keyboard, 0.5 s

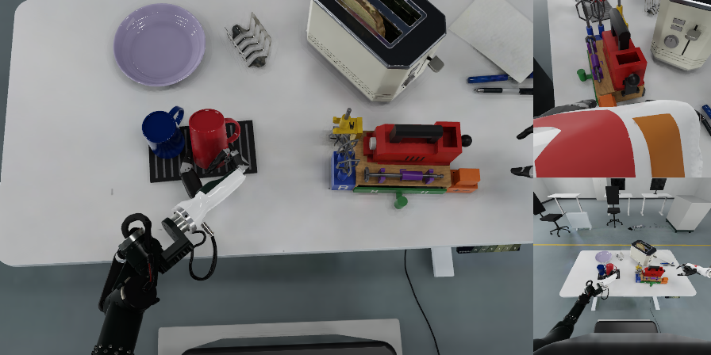R 442 910 293, -77 59 23, 28 0 96, 56, tips -52 96 198, -57 169 213, -55 106 159, -75 108 152, -96 111 146. L -107 1000 328, -19 52 83, 98 7 19, 69, tips 33 93 188, 36 191 197, 42 129 142, 58 138 132, 77 146 123. Camera 1075, 0 97 26, 100 0 0

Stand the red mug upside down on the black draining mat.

R> z4 L> a1 f17 l2 x8
